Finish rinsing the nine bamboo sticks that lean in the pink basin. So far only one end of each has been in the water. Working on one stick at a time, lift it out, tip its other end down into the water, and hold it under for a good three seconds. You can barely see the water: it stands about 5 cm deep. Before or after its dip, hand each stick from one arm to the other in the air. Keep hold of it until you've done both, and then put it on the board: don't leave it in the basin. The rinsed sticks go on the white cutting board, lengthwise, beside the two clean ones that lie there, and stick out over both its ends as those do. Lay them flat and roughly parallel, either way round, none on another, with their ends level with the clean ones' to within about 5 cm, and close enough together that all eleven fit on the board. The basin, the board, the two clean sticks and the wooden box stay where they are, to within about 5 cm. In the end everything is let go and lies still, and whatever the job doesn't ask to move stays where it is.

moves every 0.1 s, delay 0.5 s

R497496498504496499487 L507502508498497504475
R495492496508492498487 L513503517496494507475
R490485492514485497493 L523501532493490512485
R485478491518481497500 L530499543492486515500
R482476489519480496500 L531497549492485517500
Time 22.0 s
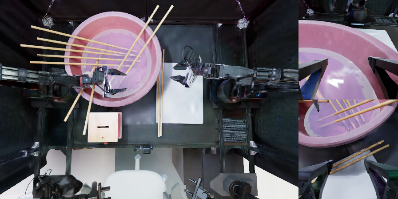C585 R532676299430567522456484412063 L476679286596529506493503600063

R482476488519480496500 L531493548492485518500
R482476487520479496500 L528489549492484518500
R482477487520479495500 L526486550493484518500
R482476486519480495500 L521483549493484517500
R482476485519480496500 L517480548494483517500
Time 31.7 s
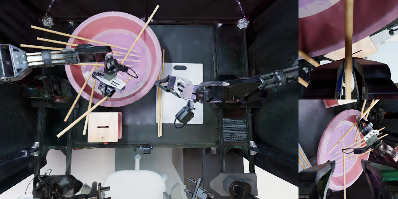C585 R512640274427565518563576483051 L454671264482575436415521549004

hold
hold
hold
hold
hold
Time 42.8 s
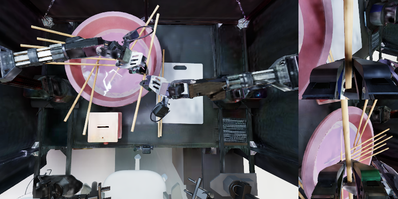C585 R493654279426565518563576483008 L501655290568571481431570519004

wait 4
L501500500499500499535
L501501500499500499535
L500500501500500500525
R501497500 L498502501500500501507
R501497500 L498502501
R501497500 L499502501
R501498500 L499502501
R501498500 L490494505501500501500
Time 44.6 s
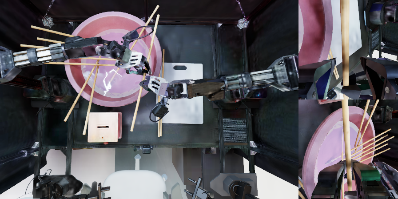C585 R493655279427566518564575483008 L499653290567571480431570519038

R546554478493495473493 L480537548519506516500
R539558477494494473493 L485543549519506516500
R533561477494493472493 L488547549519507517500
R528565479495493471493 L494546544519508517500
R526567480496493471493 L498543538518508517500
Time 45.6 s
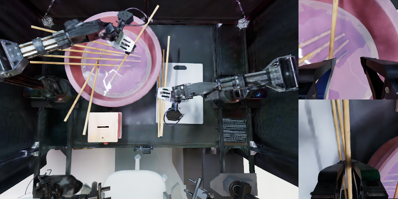C585 R522689269477597502597523488008 L479674325531594511418520554038

R505511495499498497493 L500512497
R505506496 L500506496
R505505497 L500506495
R505505497 L500505496
R505505497 L500505496
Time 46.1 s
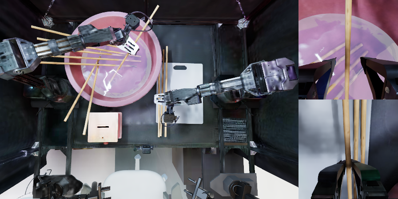C585 R527707266497600500600503493008 L479683333521594526420501560038

R504504497 L501504497
R503502498 L500503498
L500502499
hold
hold
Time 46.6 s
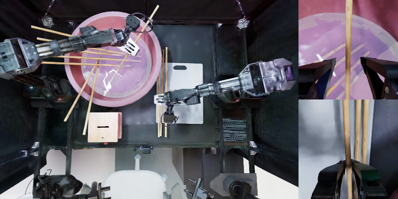C585 R527709265498600499600501494008 L479685332520594526420500561038

hold
R502502500500504500493
R504504500500507500493
R504504500500507500493
R502504500500504500493
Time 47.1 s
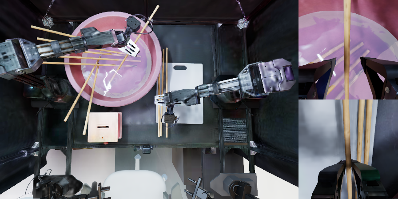C585 R528709265499600499600501495008 L479686332520594526421500561038

R500505500
R500506500
R499506500
R499506500
R500506500
R500506500
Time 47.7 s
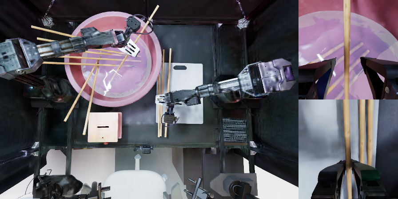C585 R529711265500600499599500489008 L479686332520595526421500561038

R500506500
R499505500
R500506500
R500500500500500500493
hold
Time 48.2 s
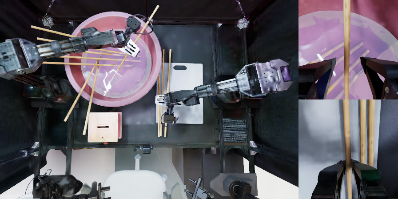C585 R529713265500600499599500489008 L479686332520595526421500561038

R500500500
hold
R499497500 L500504501
R499495500 L500508500
R496495500500499500493 L499510499
R493496500500498501493 L498512499
R491497500500498502493 L498513500
R492498500500498502493 L498514500
R493498500 L498515499
R493499500 L498516499
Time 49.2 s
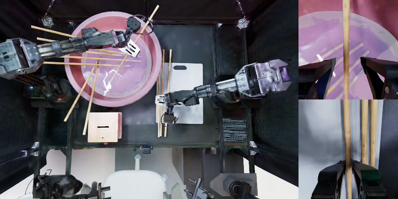C585 R530714265501600499599499489008 L479687332520594526421500561038

R493498500 L498511499
R494498501 L498506499
R494498501 L498503499
R495498501 L497503499
R496498501 L497503499
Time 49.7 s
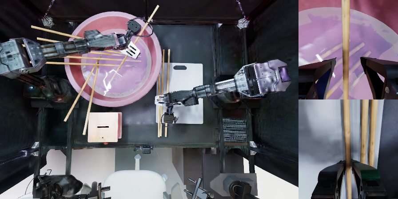C585 R529714265501600499600499492008 L479692332520594526421500561038

R497499501 L498503499
R498499501 L498502499
hold
hold
hold
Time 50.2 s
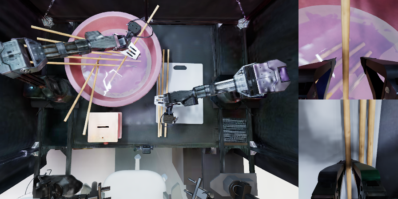C585 R528714264500600499600500492008 L479693332520594526421500561038

hold
R500498500500500500514 L500499500500500500462
R500497500500500500507 L501499500500500499462
R500496500 L500499501500500499476
R499494500
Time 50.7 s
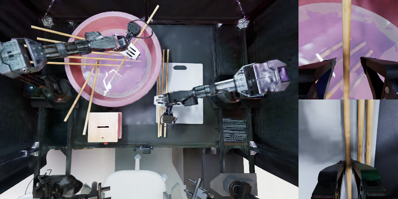C585 R528714264500600499600500492008 L479694332519595526421499561038

R499488500
R499483500
R497471502500501504500 L500489498498499501496
R495460503501501507500 L499479497497498503496
R490448505502503513500 L497460493494496505496
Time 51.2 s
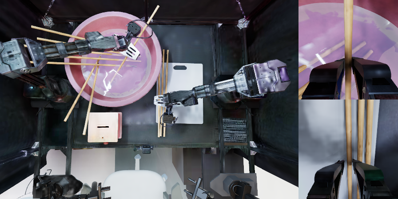C585 R528713264500600499600500492015 L479694332520594526421500561004

R486441507503504518500 L499445489492496505496
R483438509503505522500 L497434478488495506496
R482438509504505524500 L495431470484495507496
R482438508504505524500 L492439455480495505496
R481437507504504525500 L490450444476496504496
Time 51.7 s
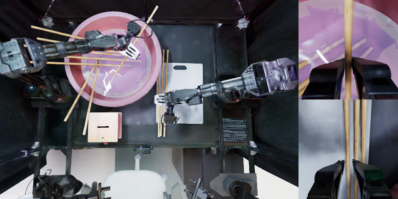C585 R527703265495600500600505492015 L478692330516596523419499559004

R481436507504504524500 L489463435474495503496
R481435507504504524500 L489471431474495502496
R482434508504504524500 L488480428474494502496
R482434508504504524500 L486488426474493503496
R484442506503504521500 L490502431474493505496
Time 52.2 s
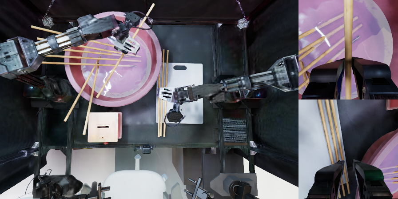C585 R520677270464593507592537485015 L475669318504600500415503552004

R486452504503503518500 L496511436474493506496
R491471501502502511500 L505521451476494506496
R495485499501501506500 L512526463478494505496
R497495498 L514527477483496505496
R498496497 L513524485487497504496
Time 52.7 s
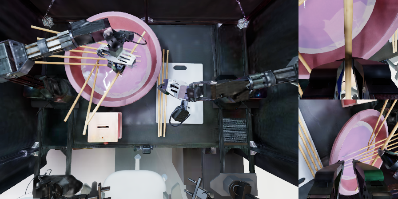C585 R512650274435575516573567483015 L470660288502593462409517538004

R498497497 L508515492492499503496
R499497497 L503508496496500502496
R499498498 L501503498
R499498498 L500501498
L500501498
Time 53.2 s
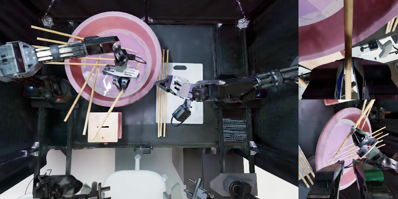C585 R510641276427566519564575484015 L474670270501576435405521523004

hold
hold
hold
hold
hold
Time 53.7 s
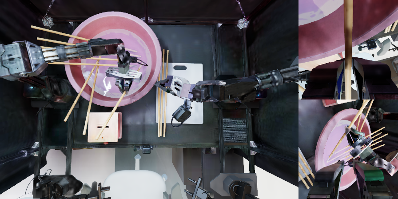C585 R509640275427565519563576483015 L475672270501575433404520522004

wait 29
R500501500500500499536 L501496504503498496496
R500500500500500499536 L502492506506496493496
R500500500500500500522 L504482510510494487496
L506475513513492482496
L510471515514491480496
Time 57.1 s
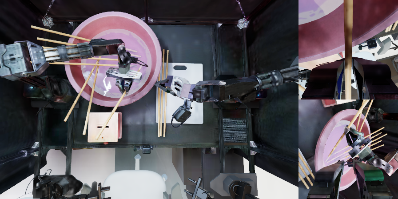C585 R509640275426565519563576483015 L475672269500574432404520522004

L514470516514490480496
L520470517514490480496
L525468517514490480496
R492508502 L531474519514491479496
R484515505 L537477523514491478496
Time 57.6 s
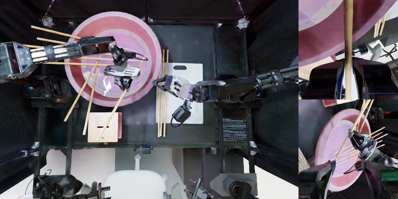C585 R509641275427565519563576483049 L478666273517580443408533519004

R476523508 L536487524513492480496
R473526512 L534494524512494481496
R474526512 L526501519510496486496
R476523511 L520508515508497490496
R480517509 L511509508505498495496
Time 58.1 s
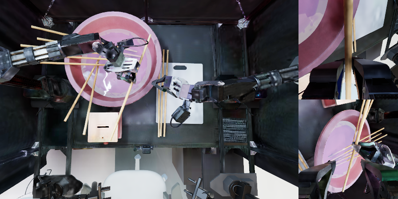C585 R508641274426565518563576483049 L488656281548580464418555514004

R484511507 L505507504
R490505506 L501506501
R495500505 L500505501
R498498504 L499505500
R499496505 L499505500
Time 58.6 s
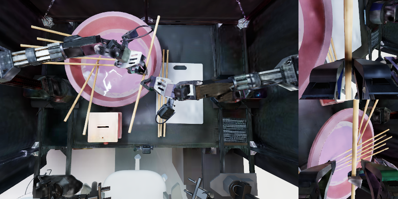C585 R497652277427566518564575484049 L501653290568571480431570517004

R499497504 L499504500
R499497503 L500502500
R500498502
hold
hold
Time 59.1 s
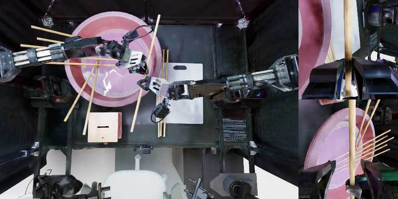C585 R494655278427566518564575484049 L501654290569570481432571517004

R500499500500500500460
R500499499500500500460
R500500499500500500465
R500500499500499500484
R500500500500500500493
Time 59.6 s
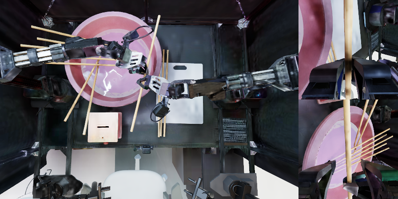C585 R494654279427565519563576483049 L501655290568571482432571518004

R500500499500499500493
R500500499500499500493
hold
hold
hold
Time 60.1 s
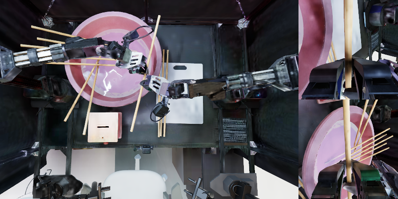C585 R494654279427565519563576483008 L501655290568571482432571518004

hold
hold
L500499500500500500530
L500500500500500500530
L500500500500500500522
L500500500500500500505
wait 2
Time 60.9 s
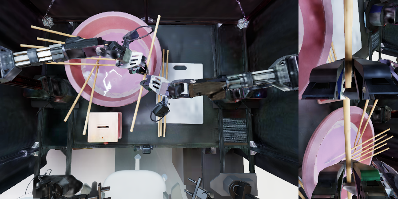C585 R494654279427565518563576483008 L501655290568571482431571518012

hold
L489491505500502501500
L478484509500503502500
R511509497499500495493 L463480521502510505500
R522519493499498489493 L454480532504516508500
R539534487497496482493 L454491536505519511500
R550545481495495476493 L459500535506521511500
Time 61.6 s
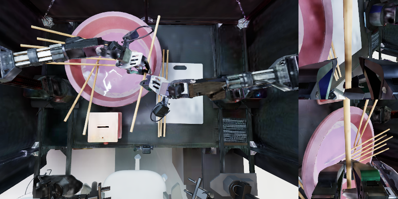C585 R493654279427565518563576483007 L501655290568571481431570519033

R553552478493494473493 L464509532507522511500
R553557478493494472493 L465514532507522512500
R548560480493495472493 L463515534508522513500
R545563481494494472493 L461514535508522513500
R541569483495494471493 L455512539508521513500
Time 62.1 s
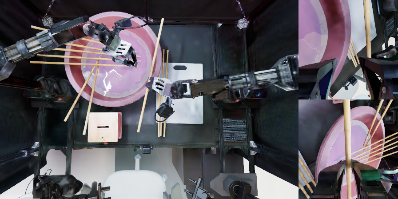C585 R504663276439578515576563484007 L483651300551581471430558542033

R540571483495495471493 L451510541507521512500
R533566486496496475493 L445508543507521513500
R528560488497496480493 L441508544506520514500
R520546492498497487493 L445510540506520515500
R514535494499498492493 L450512536506520515500
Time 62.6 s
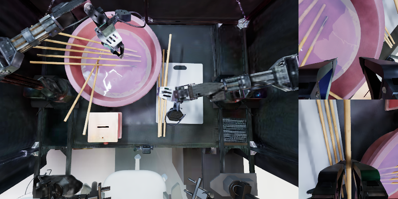C585 R523687269473596503595527488007 L467658313523592468443539572033

R510521497500499495493 L459516530507521515500
R509513497500499496493 L464520526507520516500
R508508498500499497493 L467525521507520516500
R508507498500499497493 L471528518507521516500
R508507498 L477531514507520513500
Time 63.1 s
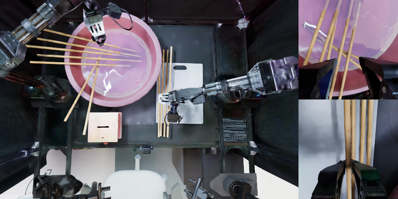C585 R531707266496600499600504492007 L446662329497597475464523591033

R508507498500499497493 L480533511506517512500
R506505498 L485530507504511508500
R504503499 L489527504502507505500
R502501500 L493517501501503503500
L495509498
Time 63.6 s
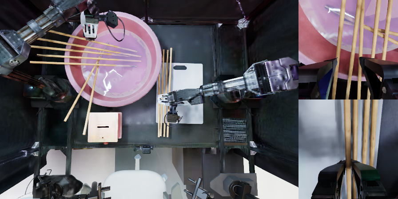C585 R532710266498600499600502492007 L431672341468595494496505600033

L496504497
L496503497
L497503497
L496503498
L497502498
